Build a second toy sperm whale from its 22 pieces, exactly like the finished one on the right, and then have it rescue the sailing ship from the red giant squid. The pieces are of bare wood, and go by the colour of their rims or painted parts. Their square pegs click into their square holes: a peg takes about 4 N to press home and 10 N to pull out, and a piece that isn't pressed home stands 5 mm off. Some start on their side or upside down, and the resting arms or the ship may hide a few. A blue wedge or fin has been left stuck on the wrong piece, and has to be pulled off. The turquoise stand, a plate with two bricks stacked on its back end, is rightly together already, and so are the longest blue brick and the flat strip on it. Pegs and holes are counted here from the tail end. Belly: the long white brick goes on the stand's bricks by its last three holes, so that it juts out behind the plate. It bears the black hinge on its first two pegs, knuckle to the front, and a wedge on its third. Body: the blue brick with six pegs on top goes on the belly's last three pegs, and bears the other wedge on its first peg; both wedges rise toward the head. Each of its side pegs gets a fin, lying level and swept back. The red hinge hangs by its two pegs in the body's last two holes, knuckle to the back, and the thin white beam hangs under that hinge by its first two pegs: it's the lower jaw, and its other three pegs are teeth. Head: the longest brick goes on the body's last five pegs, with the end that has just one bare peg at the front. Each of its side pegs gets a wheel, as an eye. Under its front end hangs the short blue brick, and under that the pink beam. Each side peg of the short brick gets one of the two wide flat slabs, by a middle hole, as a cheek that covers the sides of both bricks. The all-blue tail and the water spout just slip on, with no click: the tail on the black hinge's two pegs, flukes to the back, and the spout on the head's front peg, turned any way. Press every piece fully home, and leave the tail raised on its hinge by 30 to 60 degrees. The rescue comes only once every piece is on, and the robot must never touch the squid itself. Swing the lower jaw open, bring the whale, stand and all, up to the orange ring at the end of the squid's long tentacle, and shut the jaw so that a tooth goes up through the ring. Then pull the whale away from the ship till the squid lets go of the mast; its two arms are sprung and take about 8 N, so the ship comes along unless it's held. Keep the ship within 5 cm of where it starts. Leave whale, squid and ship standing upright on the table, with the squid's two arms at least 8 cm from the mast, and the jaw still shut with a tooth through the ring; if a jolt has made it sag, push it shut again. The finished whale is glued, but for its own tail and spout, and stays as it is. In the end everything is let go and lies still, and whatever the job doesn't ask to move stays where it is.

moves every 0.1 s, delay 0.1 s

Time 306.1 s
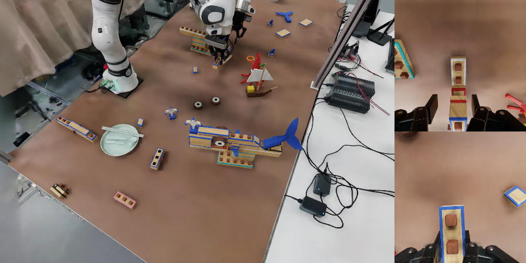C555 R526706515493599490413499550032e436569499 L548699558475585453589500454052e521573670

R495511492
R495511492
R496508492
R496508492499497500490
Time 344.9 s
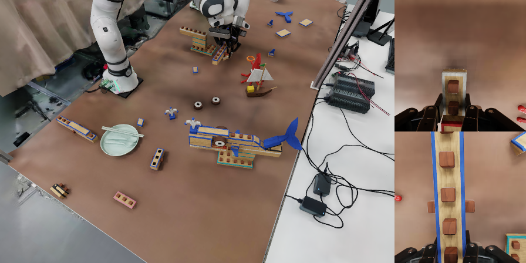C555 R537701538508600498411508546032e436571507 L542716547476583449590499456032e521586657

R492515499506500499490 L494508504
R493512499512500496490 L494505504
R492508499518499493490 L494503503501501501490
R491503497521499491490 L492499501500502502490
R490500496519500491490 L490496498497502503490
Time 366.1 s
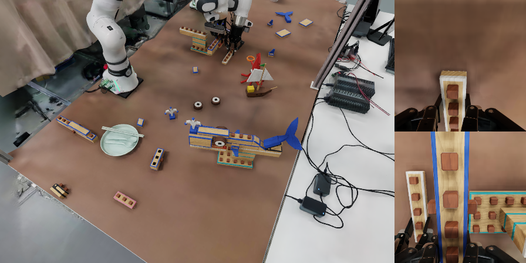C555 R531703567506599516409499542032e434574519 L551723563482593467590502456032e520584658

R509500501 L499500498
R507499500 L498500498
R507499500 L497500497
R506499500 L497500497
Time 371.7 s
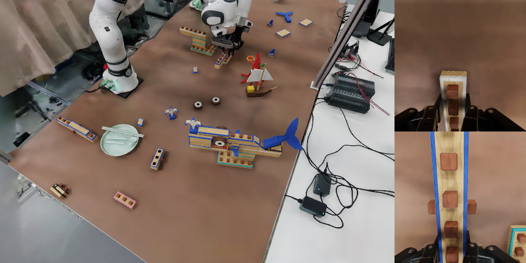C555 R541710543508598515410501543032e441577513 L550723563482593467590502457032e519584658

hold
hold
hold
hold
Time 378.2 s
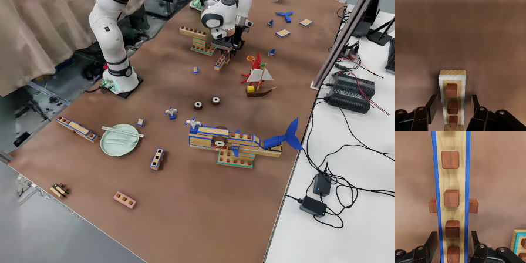C555 R542712544508598516410500543052e441578514 L552721563483592465590501457052e520582661

R479459465493501503500 L513441535
R472471457491502504500 L509447539
R470484461491502504500 L503461535503500502500
R470491465491502504500 L500469531504500502500
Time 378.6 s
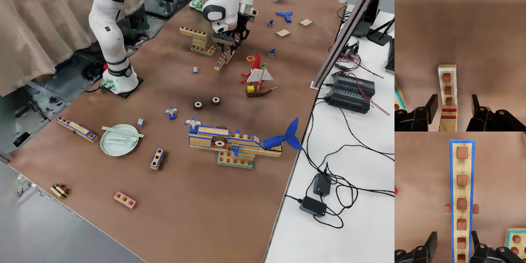C555 R539702534504599511409500542052e437573511 L558704570483591463590499457052e521573671

R473493470492502503500 L499475527504500501500
R475493473493502502500 L499479524504500501500
R478492476494502502500 L499481521504499501500
R479491479494502502500 L499483519503499502500
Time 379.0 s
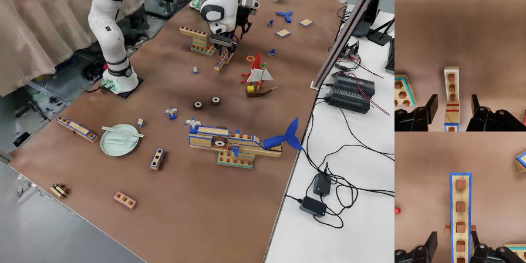C555 R535702527502600506410499543052e435571510 L559699575484592464590499456052e521568677

R481490481495502501500 L499485517503499502500
R482491484495502501500 L498486515503500501500
R482491485495502501500 L498487514504500501500
R482491485495502501500 L498487513504500501500
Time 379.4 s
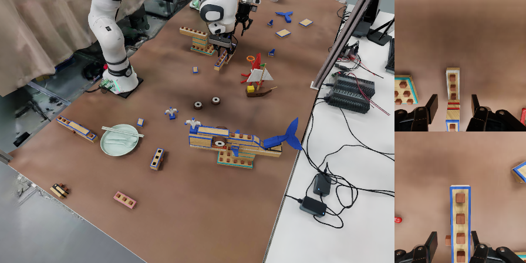C555 R533702524501600504410499543052e434570509 L560696577484592464590499456052e521566680

R483491485495502501500 L498487513503500502500
R484492487496502500500 L497489512503500502500
R486492490497501500500 L497492511503499501500
R487492492497501500500 L496494510503500501500
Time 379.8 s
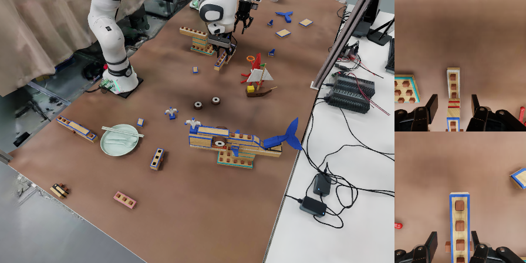C555 R532702522500600502410499544052e433569509 L561694578483592464590499456052e522565682

R488492493497501500500 L496496509503500501500
R488493493497501500500 L496496508503500501500
R489493493497501500500 L496496507503500501500
R490493495 L496495506
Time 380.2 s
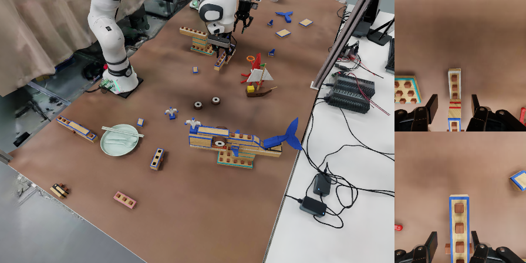C555 R531701521500600501410500544052e432569508 L560694579483592465590500456052e521565683

R492494497 L497496504
R495497499 L498498503
L500500501
hold
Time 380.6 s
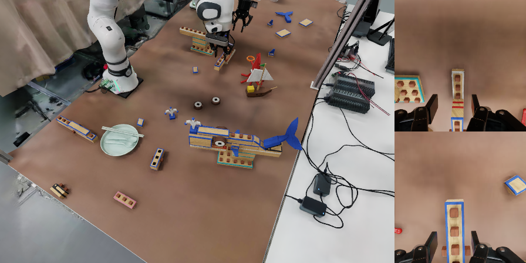C555 R528699520500600500411500545052e430567507 L559693581482592466590501456052e521564684

R503502500
R504502500
R504502500
R504502500
R504502500
R504502500
R504502500
R504502500
R504502500
R504502500
R503502500
R503502500
R502501500
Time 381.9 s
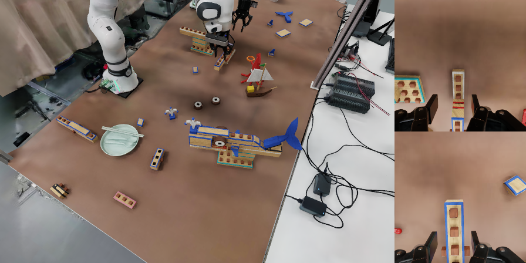C555 R529700520500600500411500545052e430567507 L559693581482592466590502456052e521564684

hold
hold
hold
hold
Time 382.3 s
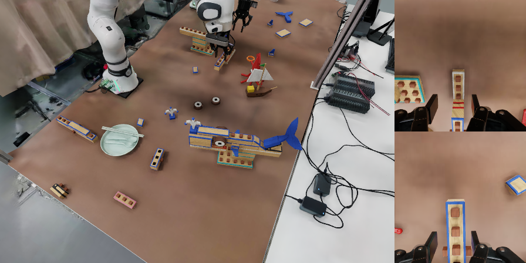C555 R529700520500600499410500545052e430567508 L559693581482592466590501456052e521564684

hold
hold
hold
hold
hold
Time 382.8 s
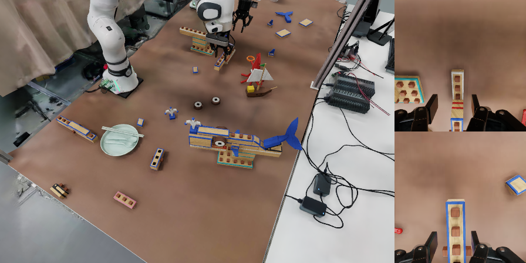C555 R529700520500600499410500545052e430568508 L560693580482592466590501456052e521564684

hold
R499506500500500500507
R498513500501500500507
R498519500501500500507
R498523500
R498523502
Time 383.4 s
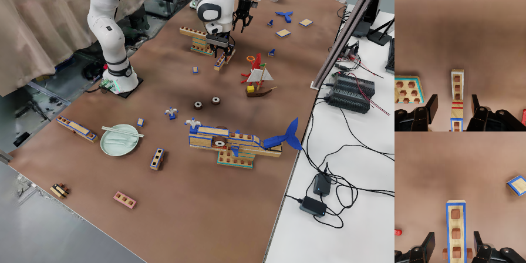C555 R529703519500600498411501545059e432569509 L560693580482592466590501456052e521564684

R498521503
R498515504
R498512504
R498511504
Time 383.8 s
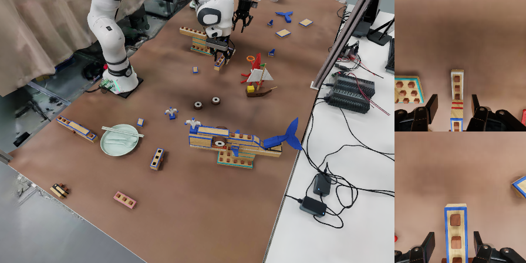C555 R529707519500600497411501545059e434570510 L560693580482592466590501457052e521564684

R498512504
R498512504
R498511504
R498509504
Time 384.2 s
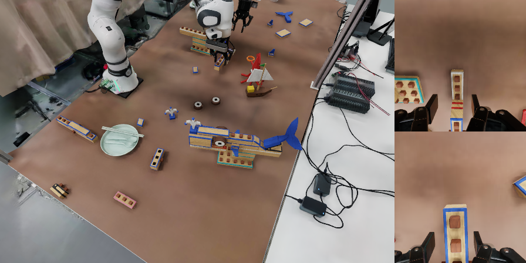C555 R529709519500600498411501546059e435571511 L560693580482592466590501457052e521564684

R498506504
R498505504
R498504504503499499500
R498504503
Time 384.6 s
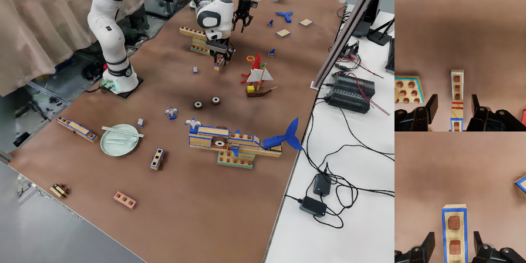C555 R529710520500600499411501545059e435572511 L560693580482592466590501456052e521564684

R498503501
R498502501
hold
hold
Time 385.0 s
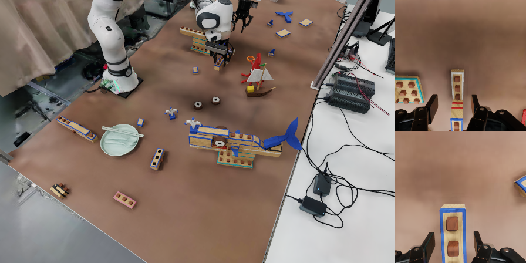C555 R529711520501600500411500545059e435572511 L560693580482592466590501456052e521564684

hold
hold
R499499500500500500460
R499499500500500500460
R499499500500500500460
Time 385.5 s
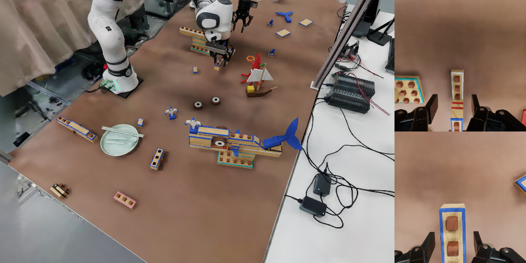C555 R529711520501600500411500545037e435572511 L560693580482592466590501456052e521564684

R499499500500500500460
R499499500500500500468
R499499500500500500468
R499499500500500500468
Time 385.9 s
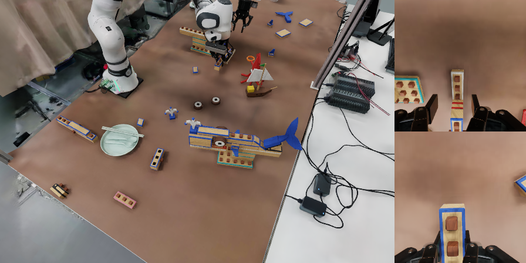C555 R529711520501600500411501545032e435571510 L560693580482592466590501456052e521564684

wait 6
R498479500
R497458500
R484444497
R471434494
R455436490
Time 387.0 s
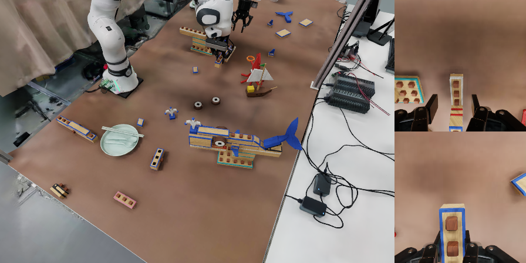C555 R527699520501600501410501544032e427566506 L560693580482592466590501456052e521564684

R444442489
R438447488
R437450488
R454463491
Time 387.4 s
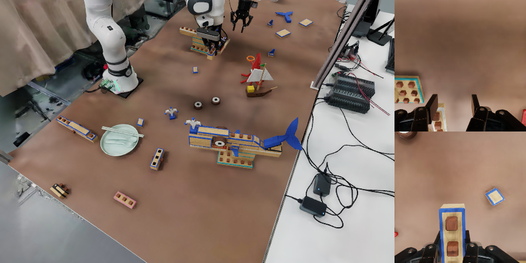C555 R513687517500600500410500544032e414559497 L560693580482592466590501456052e521564684

R471475494
R487485496
R497493495
R502495495497502500490
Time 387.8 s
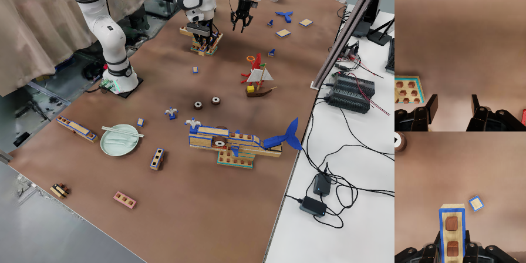C555 R505682516500600503410499544032e405556489 L560693580482592466590501456052e521564684

R504495496497502500490
R504494497497501500490
R503494498
R503494499
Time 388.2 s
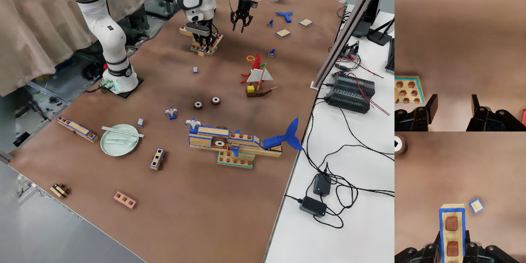C555 R506682515500600500411500545032e404556489 L560693580482592466590501456052e521564684

R503496500
R502497500
hold
hold
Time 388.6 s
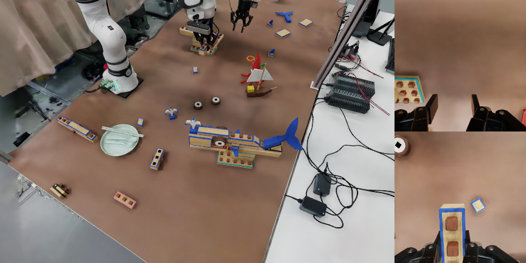C555 R506680515500600500411501545032e404556489 L560693580482592466590501456052e521564684

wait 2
Re500500500
R500500501500498500490e500500500
R501498503500496500490e500500500
R502496506501493499490e500500501
R504494508501489499490e499500501
R506492510501486498490e499500501
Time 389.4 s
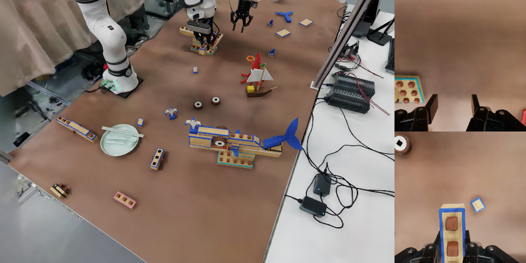C555 R507680517501600500408501539032e404556489 L560693580482592466590501456052e521564684

R507489513501483498490e498500501
R507487516501480497490e498500501
R508486519501478497490e498500501
R507484522501476497490e497499501
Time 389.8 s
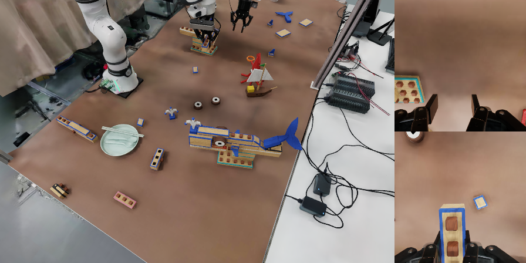C555 R509677521504600500402504522032e404556489 L560693580482592466590501456052e521564684

R508482523501473497490e497499501
R507481525501471496490e496499501
R507479527500469496490e496499501
R507478529500468496490e496499502
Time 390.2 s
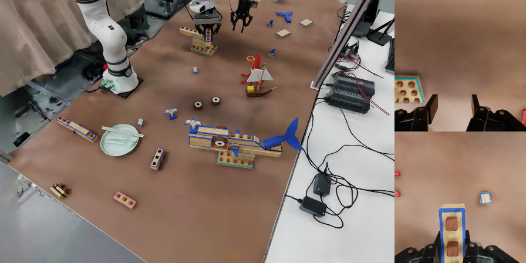C555 R512672527507600501400507498032e404555490 L560693580482592466590501456052e521564684

R507477530500466496490e496499502
R507476532500464495490e496499502
R506475533499463495490e496499502
R504474535499462494490e496499502
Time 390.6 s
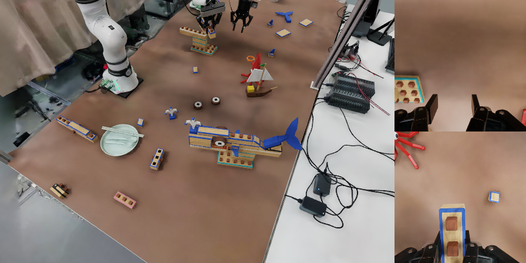C555 R514664537512599504410513459032e402555490 L560693580482592466590501456052e521564684

R503473537499460494490e495499502
R502472538498459494490e495499502
R501471539498458494490e496499503
R501470540497458493490e496500503
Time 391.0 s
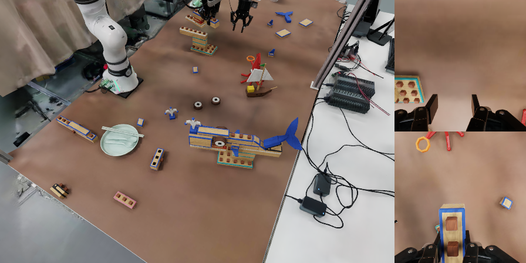C555 R515656548518598507435517426032e401555491 L560693580482592466590501456052e521564684

R500470541497457493490e496500503
R498470542496457492490e496500503
R496469542496456492490e496500504
R495469542495456492490e496500504
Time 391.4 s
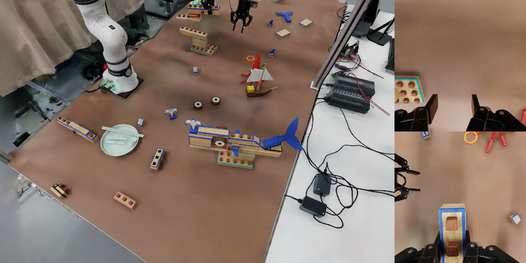C555 R515646559523597511474517405032e400555491 L560693580482592466590501457052e521564684

R493469542495456492490e496500504
R493468542495456491490e496500504
R491468542495456491490e496500504
R489469543494456491490e497500504
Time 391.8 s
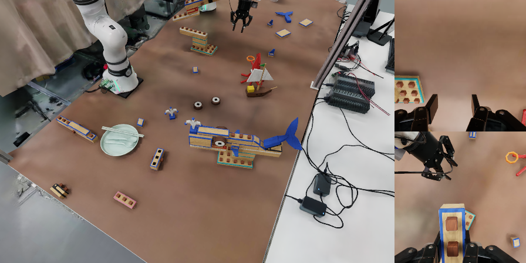C555 R514637569527595515514511402032e398555492 L560693580482592466590501457052e521564684

R487469543494456490490e497500504
R486469543494457490490e497500504
R485469542494457490490e497500504
R484470541493458490490e497500504
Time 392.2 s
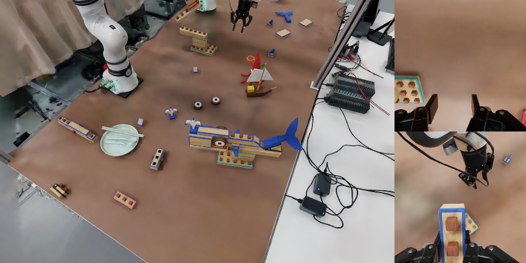C555 R510627581531593520555500416032e397555492 L560693580482592466590501457052e521564684

R483470540493459490490e497500504
R482471540493460489490e497500504
R481472539493460489490e497500504
R481473538493461489490e497500504
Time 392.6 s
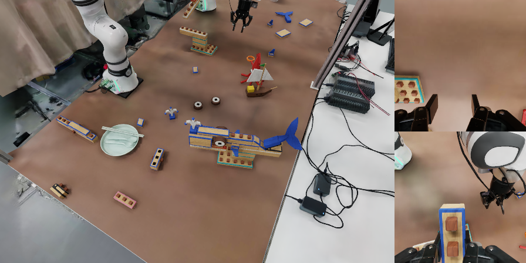C555 R505616593534590526585482450032e395555493 L560693580482592466590501457052e521564684

R480474536493463489490e498500504
R480474535494464490490e498500504
R480475533494466490490e498500504
R480477531494467490490e498500504
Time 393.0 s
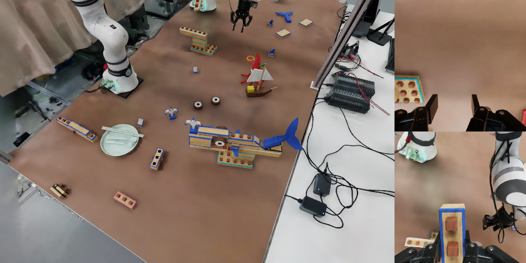C555 R499607601536588531593468483032e394554493 L560693580482592466590501457052e521564684

R480478530494469490490e498500504
R480480529494470491490e499500504
R481482528494472491490e499500505
R482483526495474492490e499500505
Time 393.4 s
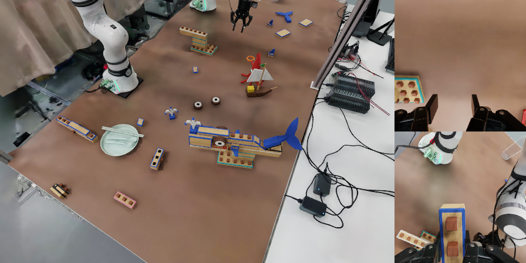C555 R494600607537586535590458509032e393554493 L560693580482592466590501457052e521564684

R483485524496476492490e499500504
R484486522496478493490e499500504
R486488519496480494490e500500504
R487490518497482495490e500500504
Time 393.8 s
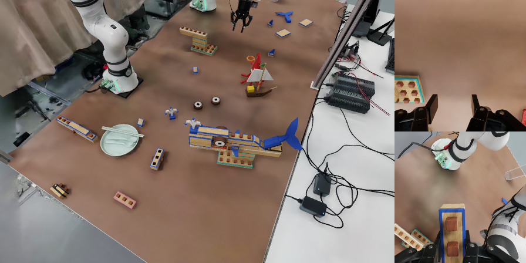C555 R489594613538584538581449531032e392554493 L560693580482592466590501457052e521564684

R488492516498484496490e501500504
R490495515498486497490e501500504
R491497513499489498490e501500503
R493500511499492500490e502500504
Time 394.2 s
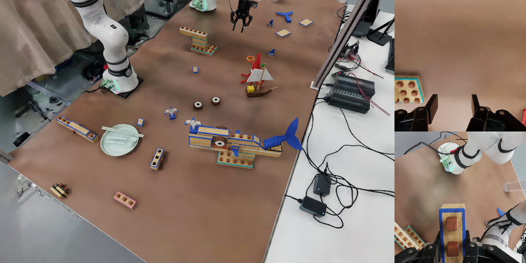C555 R487591615538583540574447541032e391554493 L560693580482592466590501457052e521564684

R495502509500494501490e502500504
R497503507500495501490
R498503507501496501490
R498504507501496502490
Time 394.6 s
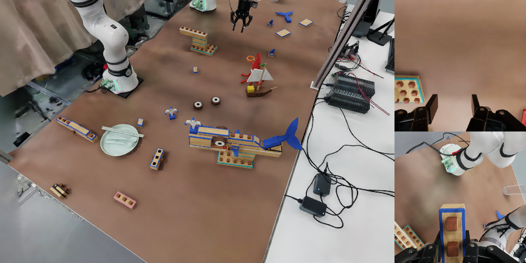C555 R486591616538583541573446542032e391554493 L560693580482592466590501457052e521564684

R498504507501497502490
R499503506501497501490
R501503504
R503503503
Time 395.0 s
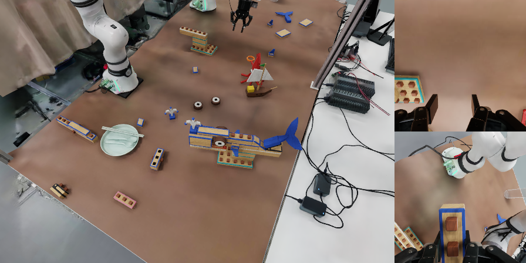C555 R485591617535583542572447544032e391554493 L560693580482592466590501457052e521564684

R504503502
R504503502
R503502503
R502501503
